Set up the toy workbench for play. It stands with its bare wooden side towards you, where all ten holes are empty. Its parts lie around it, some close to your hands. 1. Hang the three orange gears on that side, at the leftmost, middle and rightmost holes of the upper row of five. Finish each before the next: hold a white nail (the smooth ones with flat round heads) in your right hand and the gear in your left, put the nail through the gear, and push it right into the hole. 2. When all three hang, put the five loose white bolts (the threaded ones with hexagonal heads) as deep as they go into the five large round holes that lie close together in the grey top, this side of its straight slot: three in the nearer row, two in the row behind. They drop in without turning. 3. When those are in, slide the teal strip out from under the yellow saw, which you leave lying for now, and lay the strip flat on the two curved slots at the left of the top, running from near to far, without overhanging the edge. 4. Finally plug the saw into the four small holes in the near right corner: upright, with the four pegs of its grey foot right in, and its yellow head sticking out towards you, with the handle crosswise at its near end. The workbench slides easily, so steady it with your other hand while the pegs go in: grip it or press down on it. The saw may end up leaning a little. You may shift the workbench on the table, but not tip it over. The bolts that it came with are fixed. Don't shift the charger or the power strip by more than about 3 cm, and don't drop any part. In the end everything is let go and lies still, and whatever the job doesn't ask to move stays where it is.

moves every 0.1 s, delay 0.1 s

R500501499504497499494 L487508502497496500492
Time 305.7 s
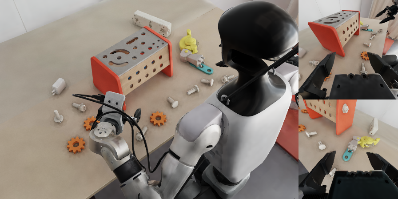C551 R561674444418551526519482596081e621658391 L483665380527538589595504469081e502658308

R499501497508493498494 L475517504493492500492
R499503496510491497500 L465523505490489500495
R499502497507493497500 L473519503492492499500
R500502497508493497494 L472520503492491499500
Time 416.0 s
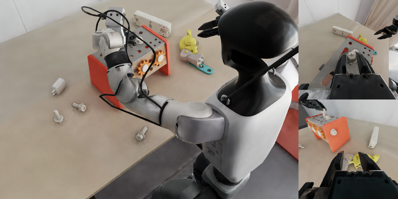C551 R544665464409540506510508599038e605634419 L486648439539549578592482466022e489635367

L502504499503500501490
L502507498505500502490
L502507498507500502490
L502500500506501502490
L502500500505501502490
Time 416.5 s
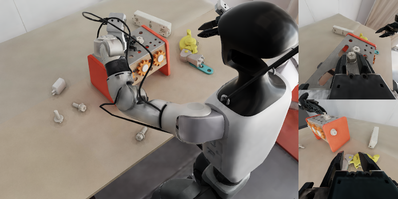C551 R544665464409540506510508599038e605634419 L486652438537546581593485465022e488640364

L501502499505501502490
L501504499506500502490
L501504499506500502490
L501500500505500502490
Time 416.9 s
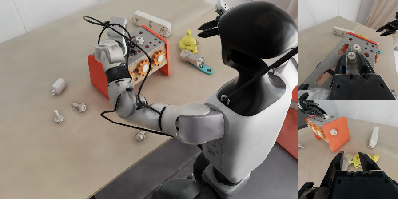C551 R544665464409540506510508599038e605634419 L486654438536542583593489465022e488643362

L501499500503500501514
L501499500501500500511
L501499500501501499508
hold
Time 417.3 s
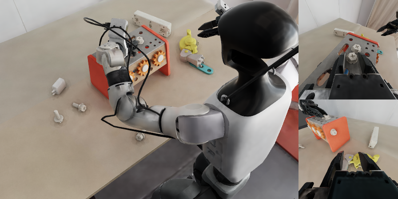C551 R544665464409540506510508599038e605634419 L486654438535541584593492465032e488645361

hold
hold
hold
hold
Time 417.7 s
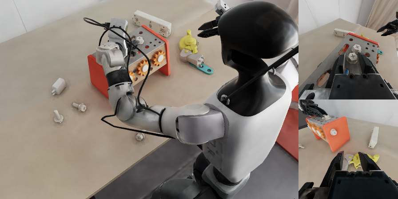C551 R544665464409540506510508599038e605634419 L486654438536541584593491465032e488645361

hold
hold
L499487483497500502500
L498474466494501504500
L501481455491502505506
